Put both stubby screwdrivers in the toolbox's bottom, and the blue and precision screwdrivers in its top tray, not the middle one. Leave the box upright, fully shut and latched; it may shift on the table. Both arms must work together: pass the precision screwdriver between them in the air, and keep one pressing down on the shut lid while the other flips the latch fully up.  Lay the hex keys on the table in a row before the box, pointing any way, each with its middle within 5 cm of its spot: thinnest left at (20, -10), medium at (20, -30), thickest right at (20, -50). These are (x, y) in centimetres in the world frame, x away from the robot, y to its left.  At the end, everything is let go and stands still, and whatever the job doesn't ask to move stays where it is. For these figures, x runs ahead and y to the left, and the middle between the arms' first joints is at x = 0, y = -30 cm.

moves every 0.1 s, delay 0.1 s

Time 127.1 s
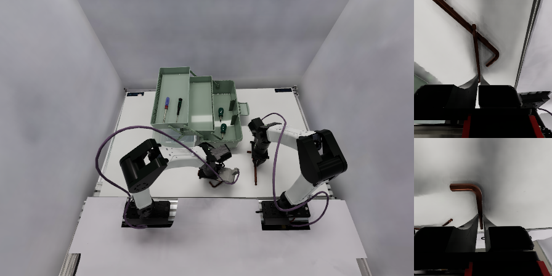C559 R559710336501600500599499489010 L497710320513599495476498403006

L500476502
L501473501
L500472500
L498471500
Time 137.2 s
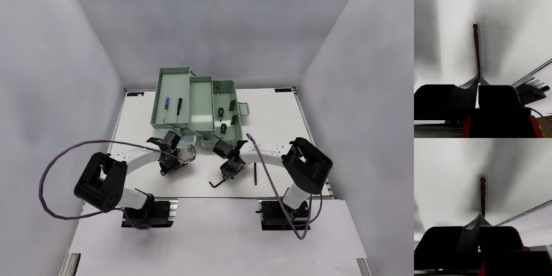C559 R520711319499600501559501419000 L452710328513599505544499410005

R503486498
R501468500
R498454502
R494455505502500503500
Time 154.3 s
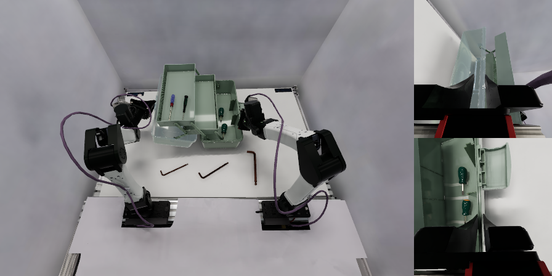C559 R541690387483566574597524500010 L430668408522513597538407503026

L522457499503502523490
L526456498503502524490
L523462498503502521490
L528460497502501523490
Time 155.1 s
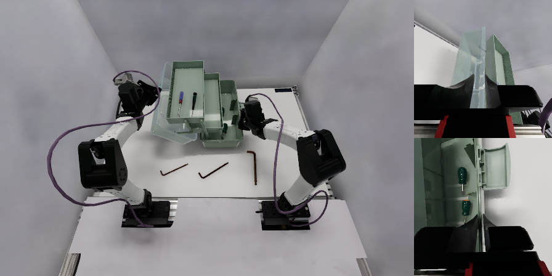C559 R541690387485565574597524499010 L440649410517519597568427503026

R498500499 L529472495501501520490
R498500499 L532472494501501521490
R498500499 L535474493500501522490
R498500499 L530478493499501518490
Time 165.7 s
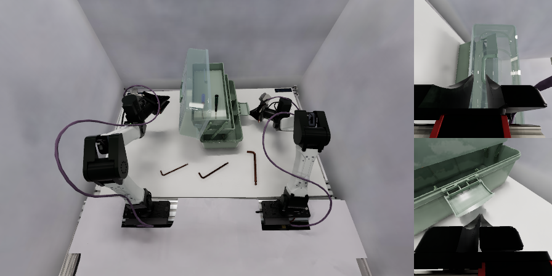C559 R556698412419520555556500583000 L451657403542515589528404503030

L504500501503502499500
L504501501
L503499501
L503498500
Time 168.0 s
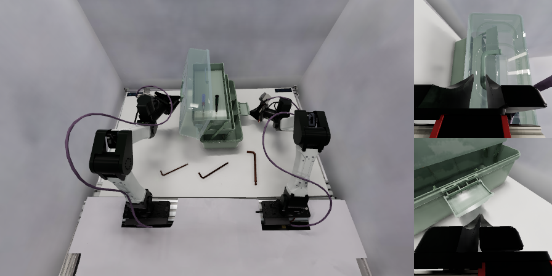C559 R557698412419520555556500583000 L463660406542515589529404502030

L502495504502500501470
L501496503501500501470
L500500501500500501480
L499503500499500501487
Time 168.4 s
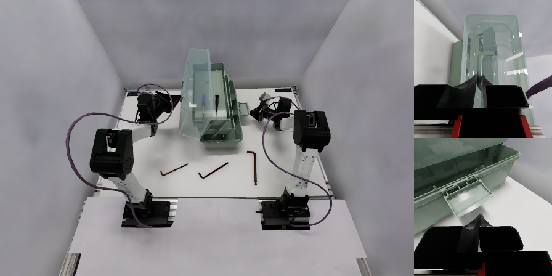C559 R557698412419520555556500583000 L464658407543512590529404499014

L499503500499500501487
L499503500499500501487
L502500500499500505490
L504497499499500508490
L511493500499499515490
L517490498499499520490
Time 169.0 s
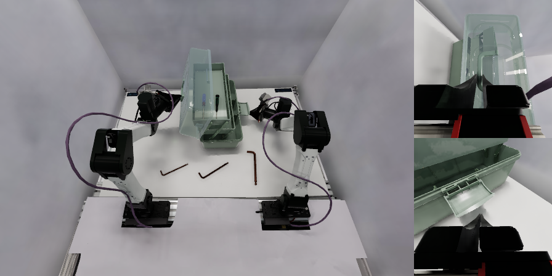C559 R557698412419520555556500583000 L465658408543514589532405500014

L521488498498498525490
L523489497498498526490
L523491497498498526490
L521493497498498526490
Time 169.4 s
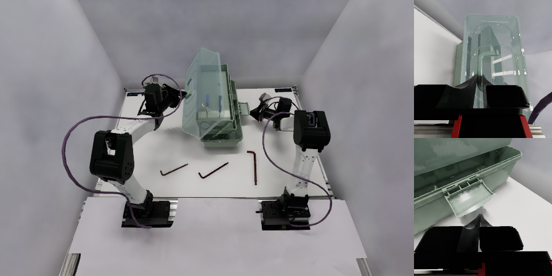C559 R557698412419520555556500583000 L472654409539522589550413500014

L521495497498498526490
L521496497498498525490
L521498498498498525490
L521499498498498524490
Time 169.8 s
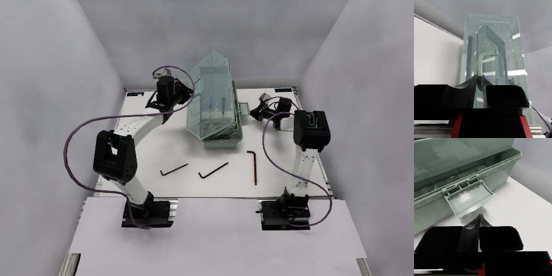C559 R557699412419520555556500583000 L480651409532532589571429501014

L521501498498498524490
L520502498498498524490
L520504498498498524490
L520505499498497524490
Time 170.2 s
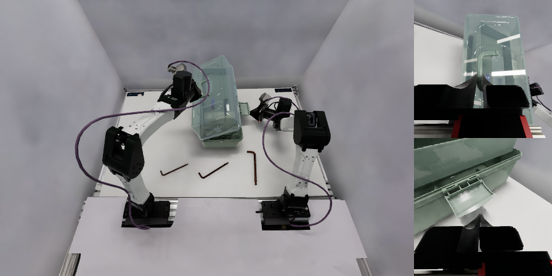C559 R557699412419520555556500583000 L489651409522540589586449501014

L519507499498497524490
L519508499498497524490
L516509499498497522490
L513509499498497520490
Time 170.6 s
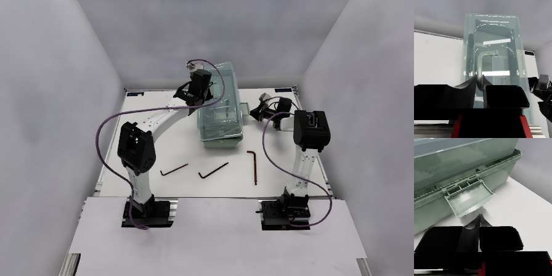C559 R557699412419520555556500583000 L498653409511545589596474501014

L509508499499497516490
L505507499499498513490
L503506499499498510490
L501505499499498508490
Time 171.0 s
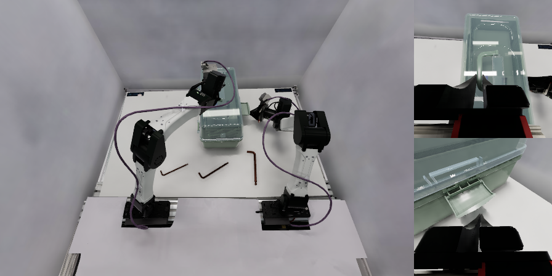C559 R557699412419520555556500583000 L504656409502547588600494501014

L499504499499498505490
L498505499499498502490
L498507499
L498508499
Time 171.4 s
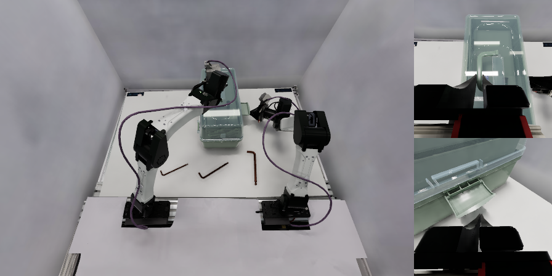C559 R557699412419520555556500583000 L505655409499547588600499501014

L498510499499498501514
L499512499499498501508
L499514499499498501507
L497516500
L495513501
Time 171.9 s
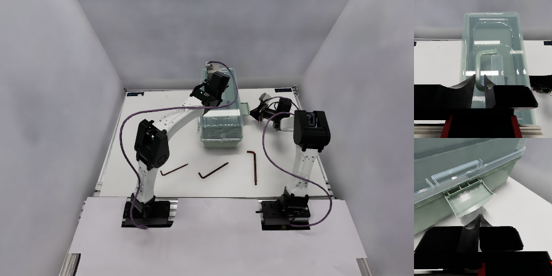C559 R557699412419520555556500583000 L506656409500547588600499501022

L495513501
L495513500
L495513500
L495513500
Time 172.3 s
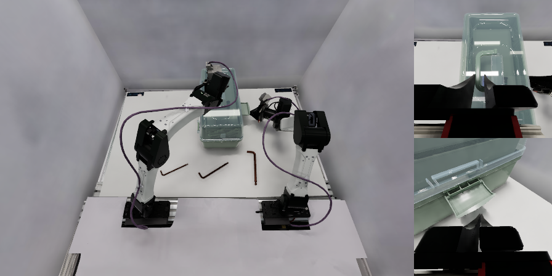C559 R557699412419520555556500583000 L506656409499546589600499501021

L495513499
L495512497497499500500
L496512496496500501500
L498512495495501501500
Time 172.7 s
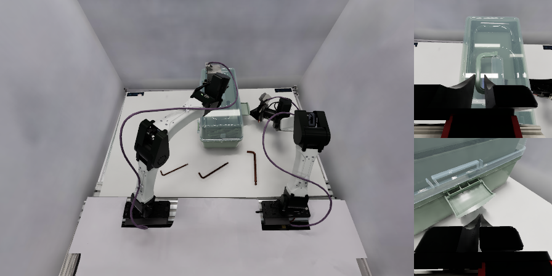C559 R557699412419520555556500583000 L505656410498543590600498503021

L499512494495501501500
L498512495495501501500
L498511495495500501500
L499510495496500501500
L499510495496501501500
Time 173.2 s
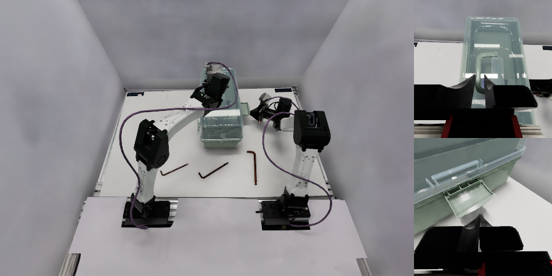C559 R557699412419520555556500583000 L505656410498543590600498503021

L499510496496501501500
L499510496496501502500
L499510496496501502500
L499510496496501502500
L499510496496501502500
L499510496496501502500
L499510496496501502500
L499510496496501502500
R487500499 L499510496496501502500
R474499498 L499510496496501502500
R478490498501500501500 L499510496496501502500
R487479499501500503500 L499510496496501502500
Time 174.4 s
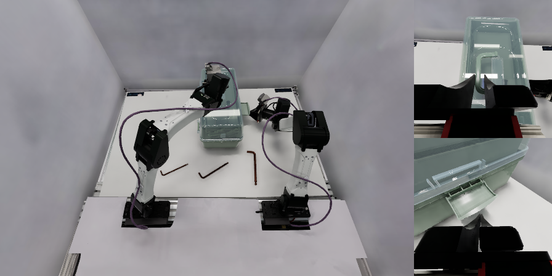C559 R554699412419520555556499583000 L505656410498543590600497504021

R499469502503501504500 L499510496496501502500
R502460502504500505500 L499510496496501502500
R500455502505500505500 L499509496496501502500
R497454501505499505500 L499510496496501502500
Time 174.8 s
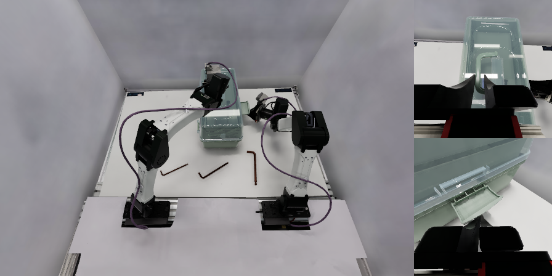C559 R552696411419519556557500582000 L505656410498543590600497504021

R494459500504499505500 L499510496496501502500
R492465499503499505500 L499510496496501502500
R489473498502499504500 L499509496496501502500
R488479498501499503500 L499510496496501502500
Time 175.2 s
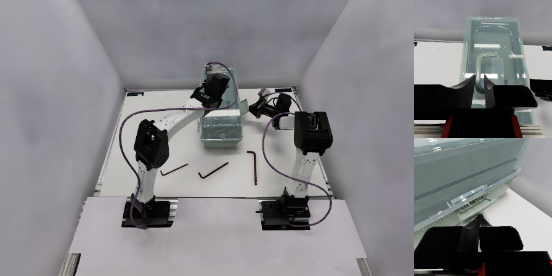C559 R552687412419514557557499582000 L505656410498543590600497504021

R482483498 L499510496496501502500
R476486498 L499509496496501502500
R473486499 L499510496496501502500
R471487499 L499510496496501502500
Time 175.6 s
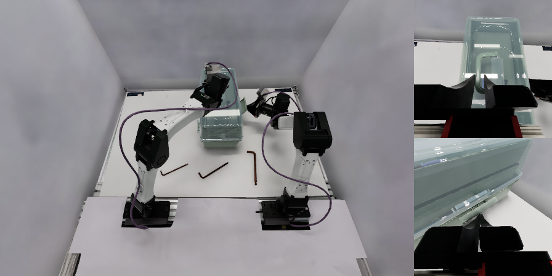C559 R549686412419514557557499582000 L505656410498543590600497504021

R473488497 L499510496496501502500
R478489496 L500510496496501502500
R483488495501497502500 L500510496496501502500
R483487495501497503500 L500509496496501502500
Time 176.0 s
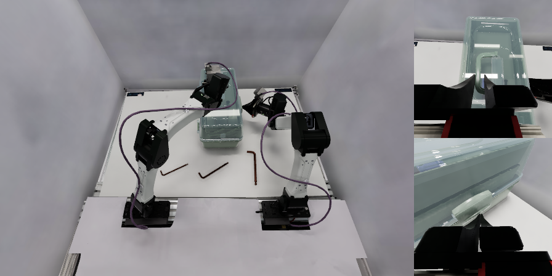C559 R546686413420514559559499581000 L505656410498543590600497504021

R484487495501496503500 L500509496496501502500
R485486495502496502500 L500509496496501502500
R495486496503495502500 L500509496496501502500
R503486496503495501500 L500509496496501502500
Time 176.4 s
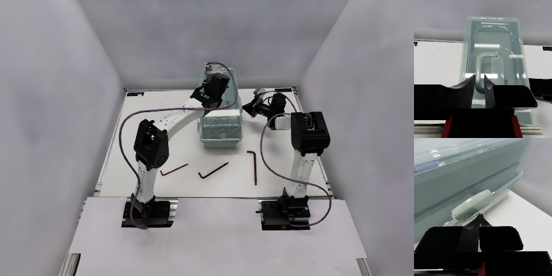C559 R546686413421515560560501580000 L505656410498543590600497504021

R507487496503495501500 L500509496496501502500
R511486496503495501500 L500509496496501502500
R514487496504495501500 L500509496496501502500
R517487497504495501500 L499509496496501502500
R519488499504497501500 L499509496496501502500
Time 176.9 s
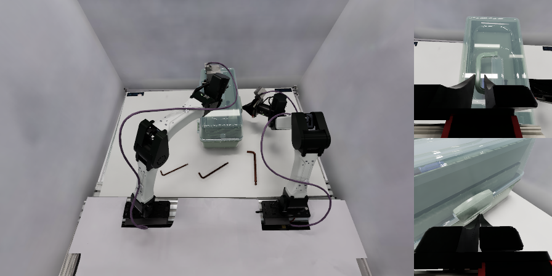C559 R546686412420514558559502581000 L505656410498543590600497504021

R521489501504498500500 L500509496496501502500
R523491503503500500500 L500509496496501502500
R525493504503501499500 L500509496496501502500
R526496506502502499500 L499509496496501502500
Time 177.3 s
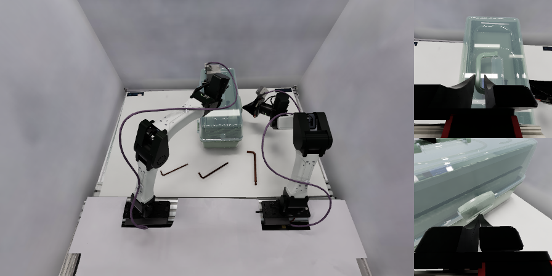C559 R547683410417512554555502584000 L505656410498543590600497504021

R524499506502503499500 L500509496496501502500
R524501508501504499500 L500509496496501502500
R524501509501505498500 L500509496496501502500
R524502509501505498500 L500509496496501502500
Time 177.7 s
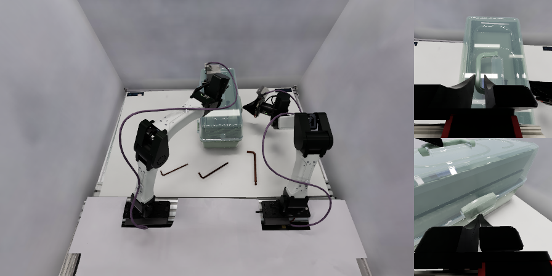C559 R546682409415511552552501585000 L505656410498543590600497504021

R524502510501505498500 L500509496496501502500
R524502509501505498500 L500509496496501502500
R522502509501505498500 L499509496496501502500
R516502507500504499500 L499509496496501502500
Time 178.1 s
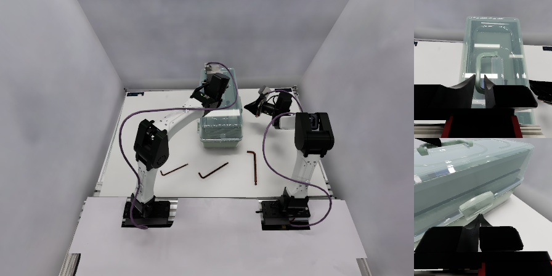C559 R550682410416511553554501584000 L505656410498543590600497504021

R507503504 L500509496496501502500
R500503502 L500509496496501502500
R499504501 L500509496496501502500
R499504501 L500509496496501502500
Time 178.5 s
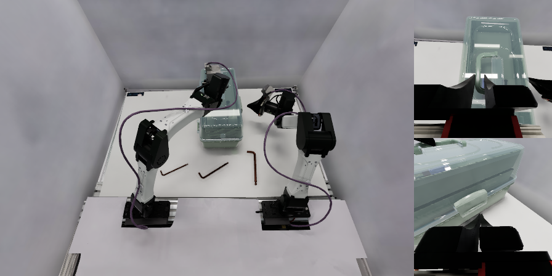C559 R553682411417511555556499583000 L505656410498543590600497504021

R499504501 L500509496496501502500
R499503501 L500509496496501502500
R499504501 L499509496496501502500
R499503501 L500509496496501502500
R500503501 L500509496496501502500
